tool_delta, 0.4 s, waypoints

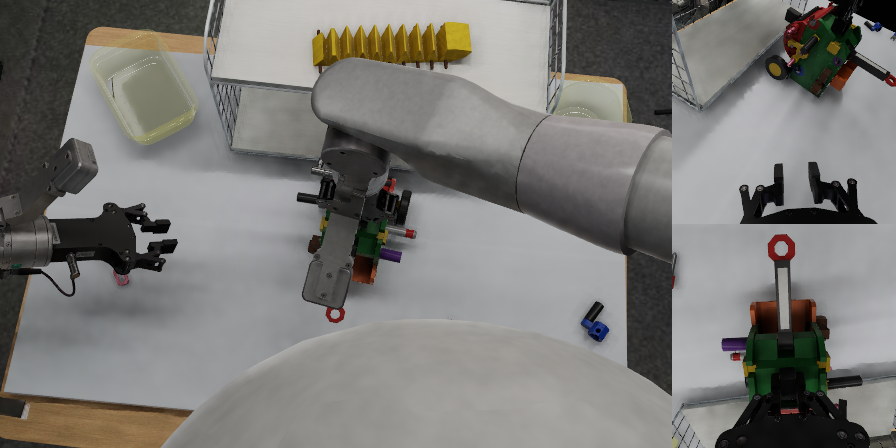R 24 892 311, 0 100 0, -97 0 22, 14. L -212 924 295, 81 54 21, 40 -25 -88, 24. Camera 1021, 0 95 32, 100 0 0

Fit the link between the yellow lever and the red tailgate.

R500500500500500500486 L421464419518483517502
